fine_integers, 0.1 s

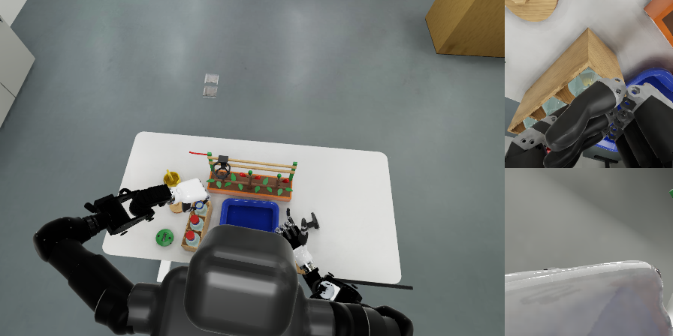R 312 -168 209, 65 -10 75, 64 60 -48, 66, tips -37 117 193, -32 202 194, -41 131 146, -61 134 136, -82 139 129. L 354 171 105, -31 -27 -91, 64 -77 1, 29, tips 52 110 186, 56 176 197, 56 125 144, 76 130 135, 97 134 126. Camera -5 -34 1180, 44 2 -90, 8 -100 2
31238,-16774,20896,-2417,7029,-9156,6585,-3669,11718,19317,-3199,20211,19400,-4127,13062,14573,-6140,13365,13620,-8228,13936,12855,35418,17097,10511,27637,9885,-5861,2943,5217,11040,18557,5598,17602,19654,5580,12459,14363,7640,12972,13463,9670,13374,12553

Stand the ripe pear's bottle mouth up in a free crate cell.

31240,-16783,20894,-2409,7043,-9161,7073,-3670,11806,19305,-3206,20188,19409,-4127,13062,14573,-6140,13365,13620,-8228,13936,12855,35418,17097,10511,27637,9885,-5861,5059,5189,10627,18565,5532,18354,19641,5580,12459,14363,7639,12972,13462,9670,13374,12553
